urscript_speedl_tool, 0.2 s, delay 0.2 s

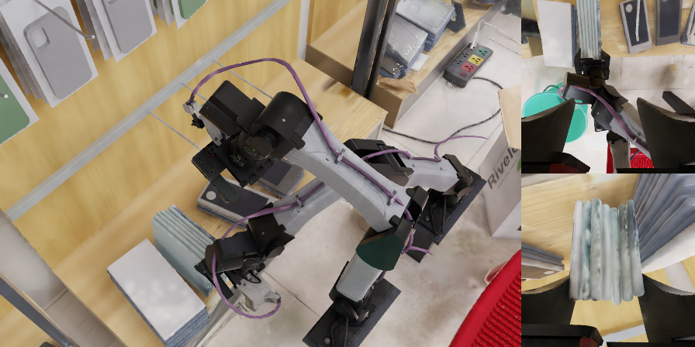R -115 1150 498, -46 89 8, -65 -27 -72, 73. L -39 836 519, -35 89 30, 67 1 74, 87. Camera 1274, 0 84 54, 100 0 0

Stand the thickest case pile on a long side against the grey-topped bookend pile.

speedl(in_tool([-0.001, 0.018, 0.019, -0.01, -0.02, -0.01]), a=5) # right
rq_move(161) # right
speedl(in_tool([0.000, 0.000, 0.000, 0.00, 0.00, 0.00]), a=5) # left
rq_move(0) # left
